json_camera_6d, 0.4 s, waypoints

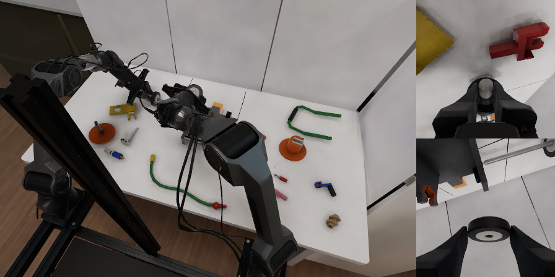R -52 -149 855, 23 -38 90, -88 -48 2, 62. L -241 -173 1052, 51 44 74, 33 -89 30, 20. Camera 799, 0 -57 -82
{"right": {"position": [-0.052, -0.149, 0.855], "rotation": [-0.428, 0.789, 0.441, -0.875, -0.484, 0.017], "gripper": 0.062}, "left": {"position": [-0.241, -0.173, 1.052], "rotation": [-0.791, -0.092, 0.605, 0.334, -0.893, 0.301], "gripper": 0.020}}

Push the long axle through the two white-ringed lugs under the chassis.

{"right": {"position": [-0.052, -0.149, 0.855], "rotation": [-0.428, 0.789, 0.441, -0.875, -0.484, 0.018], "gripper": 0.021}, "left": {"position": [-0.232, -0.172, 1.050], "rotation": [-0.793, -0.089, 0.603, 0.326, -0.897, 0.297], "gripper": 0.000}}
